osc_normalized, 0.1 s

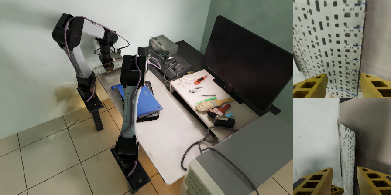R 317 321 50, 3 90 -44, -4 -44 -90, 34. L 175 366 36, -3 11 -99, -7 -99 -11, 44. Camera -123 -568 787, 36 58 -73, 84 -53 -1

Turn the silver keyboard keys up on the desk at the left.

[0.000, 0.000, 0.000, 0.000, 0.000, 0.000, 0.30, 0.000, 0.000, 0.007, 0.003, 0.007, 0.000, 0.08]
